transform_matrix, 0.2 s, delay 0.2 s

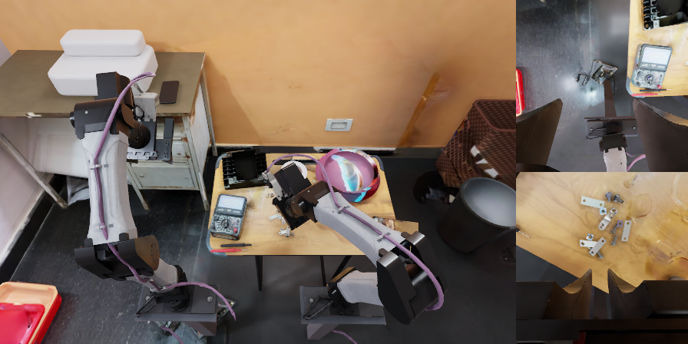R 207 -92 85, 34 22 -92, 58 -82 2, 19. L 273 269 312, 48 -1 -88, -3 -100 -1, 87. Camera -178 -24 905, 57 4 -82, 2 -100 -3
right matrix: 0.746 0.576 0.336 0.207 0.532 -0.818 0.219 -0.092 0.401 0.015 -0.916 0.085; gripper: 0.019
left matrix: 0.875 -0.030 0.483 0.273 -0.029 -1.000 -0.010 0.269 0.484 -0.006 -0.875 0.312; gripper: 0.087

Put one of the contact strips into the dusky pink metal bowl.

right matrix: 0.270 0.948 0.170 0.249 0.937 -0.299 0.179 -0.054 0.220 0.111 -0.969 0.074
